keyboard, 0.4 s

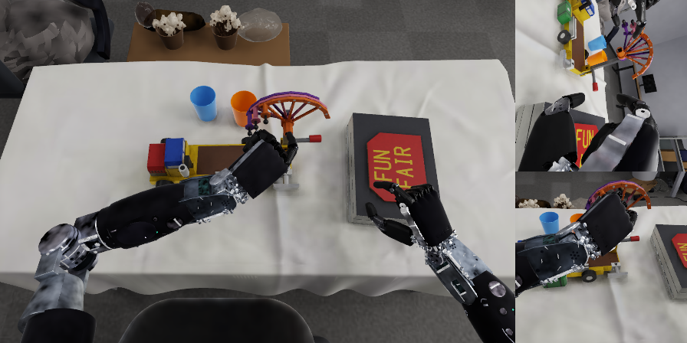R 217 604 226, -68 26 69, 7 -91 41, 43, tips 28 8 145, 17 73 142, 2 26 75, -14 30 76, -32 34 79. L 29 563 321, 29 38 88, 83 -56 -3, 57, tips -16 8 143, -6 87 138, 6 33 70, 22 35 69, 39 39 69. Camera 772, 0 91 42, 100 0 0

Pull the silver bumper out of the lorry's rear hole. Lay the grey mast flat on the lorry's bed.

R> a13 f10 w6 i6 q5 l7 x1 L> d12 f1 j10 x11 thumb 0 5 0 index 0 -5 0
